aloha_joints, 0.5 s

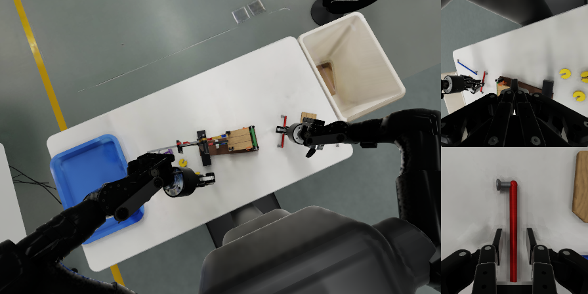R joints 51 -30 -23 78 -28 -18 -29, 315 -268 18, 28 -3 -96, -47 -88 -11, 30. L joints -105 29 38 -106 8 -28 8, 223 87 237, -19 -48 -86, 10 86 -50, 0. Camera 235 51 926, 11 -4 -99, -33 -94 0
[-1.839, 0.500, 0.656, -1.856, 0.134, -0.494, 0.142, 0.00, 0.886, -0.515, -0.393, 1.360, -0.492, -0.313, -0.511, 0.34]

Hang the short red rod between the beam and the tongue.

[-1.839, 0.500, 0.656, -1.856, 0.134, -0.494, 0.142, 0.00, 0.886, -0.507, -0.402, 1.349, -0.483, -0.315, -0.503, 0.00]
